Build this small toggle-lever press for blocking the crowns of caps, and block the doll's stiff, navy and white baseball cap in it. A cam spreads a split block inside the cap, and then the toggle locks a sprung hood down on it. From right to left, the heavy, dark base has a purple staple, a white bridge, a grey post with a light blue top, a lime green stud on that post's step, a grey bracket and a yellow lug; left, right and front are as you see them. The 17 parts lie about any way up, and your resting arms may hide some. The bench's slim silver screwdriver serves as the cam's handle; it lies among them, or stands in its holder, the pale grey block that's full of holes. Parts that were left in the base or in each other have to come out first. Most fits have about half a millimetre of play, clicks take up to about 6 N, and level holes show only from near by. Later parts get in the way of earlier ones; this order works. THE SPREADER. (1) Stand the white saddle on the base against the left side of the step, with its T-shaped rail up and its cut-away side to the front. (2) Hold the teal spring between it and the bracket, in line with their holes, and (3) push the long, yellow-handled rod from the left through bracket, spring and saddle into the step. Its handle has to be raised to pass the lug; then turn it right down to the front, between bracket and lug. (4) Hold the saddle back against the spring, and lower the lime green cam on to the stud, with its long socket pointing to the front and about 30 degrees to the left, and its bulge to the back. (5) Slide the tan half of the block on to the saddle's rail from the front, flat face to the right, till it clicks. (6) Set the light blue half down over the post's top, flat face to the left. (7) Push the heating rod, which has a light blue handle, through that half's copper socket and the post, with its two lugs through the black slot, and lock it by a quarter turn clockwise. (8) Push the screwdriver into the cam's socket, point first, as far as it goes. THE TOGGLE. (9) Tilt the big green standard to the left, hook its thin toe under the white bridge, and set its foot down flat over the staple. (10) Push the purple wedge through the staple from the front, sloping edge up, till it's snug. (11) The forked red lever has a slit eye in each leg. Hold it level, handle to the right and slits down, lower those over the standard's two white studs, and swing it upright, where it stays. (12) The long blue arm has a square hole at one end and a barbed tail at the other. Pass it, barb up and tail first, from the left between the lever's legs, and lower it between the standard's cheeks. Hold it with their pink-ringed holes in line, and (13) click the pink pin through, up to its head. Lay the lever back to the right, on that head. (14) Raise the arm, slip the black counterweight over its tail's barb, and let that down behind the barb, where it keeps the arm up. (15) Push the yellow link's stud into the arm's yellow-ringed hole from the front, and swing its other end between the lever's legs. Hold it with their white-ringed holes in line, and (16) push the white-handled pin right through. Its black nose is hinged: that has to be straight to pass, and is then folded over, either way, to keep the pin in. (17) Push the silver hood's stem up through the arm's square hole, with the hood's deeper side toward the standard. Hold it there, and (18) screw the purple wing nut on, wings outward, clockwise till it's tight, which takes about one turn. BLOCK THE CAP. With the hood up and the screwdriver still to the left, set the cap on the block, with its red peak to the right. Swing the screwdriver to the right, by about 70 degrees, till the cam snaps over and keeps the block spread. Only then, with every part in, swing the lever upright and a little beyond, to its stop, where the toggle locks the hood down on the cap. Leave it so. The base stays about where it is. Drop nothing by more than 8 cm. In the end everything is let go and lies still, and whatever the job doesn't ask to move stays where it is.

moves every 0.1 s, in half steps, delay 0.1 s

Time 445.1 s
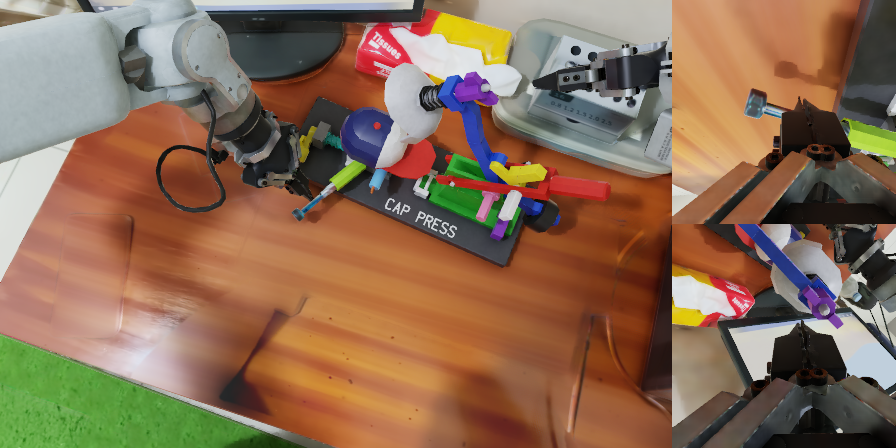C572 R548634329438573530423452459000e582537228 L497704324544587477549498587000e399597292

L542496459
L548496463
L551496466
L551496472
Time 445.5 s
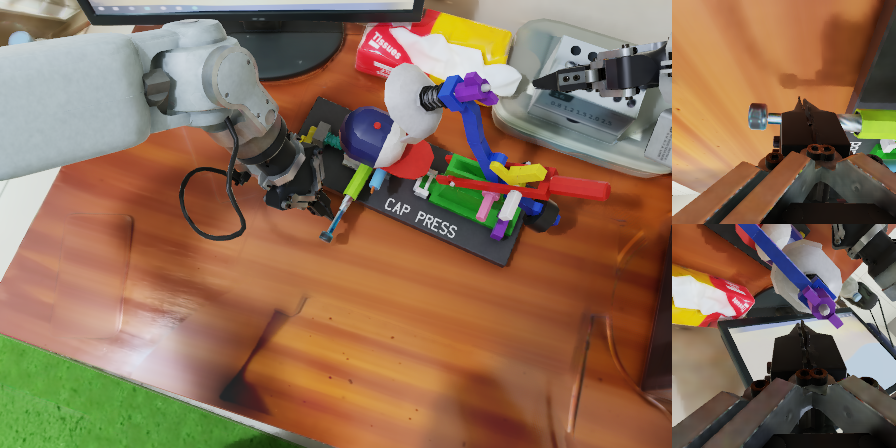C572 R548634329438573530423452459000e582537228 L503704318543587477549498587000e401598293

L553496476
L555496482
L555498486
L546498496
